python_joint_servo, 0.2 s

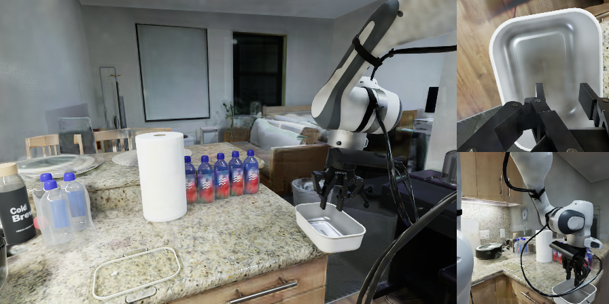R joints -12 -1 -4 -145 14 144 -1, 442 -112 104, 5 13 -99, 43 89 14, 42. Camera 11 424 414, 87 -44 -23, -45 -89 -2
arm.servo_j([-0.218, -0.016, -0.074, -2.533, 0.246, 2.520, -0.019])
arm.gripper.move(0.042)

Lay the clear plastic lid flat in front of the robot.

arm.servo_j([-0.166, -0.059, -0.013, -2.577, 0.190, 2.541, 0.262])
